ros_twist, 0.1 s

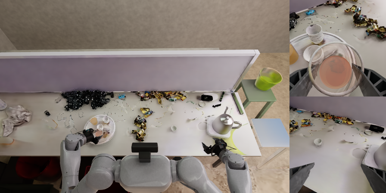R 249 -417 205, 76 27 -59, 35 -94 2, 82. L 330 354 130, 56 -44 -70, -62 -79 0, 58. Camera -171 -14 1333, 57 2 -82, 1 -100 -2

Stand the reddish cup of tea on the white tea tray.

right_twist: {linear: {x: 0.000, y: 0.000, z: 0.000}, angular: {x: 0.00, y: 0.00, z: 0.00}}
right_gripper: {position: 0.082}
left_twist: {linear: {x: 0.008, y: 0.086, z: -0.029}, angular: {x: 0.00, y: -0.02, z: 0.14}}
left_gripper: {position: 0.056}
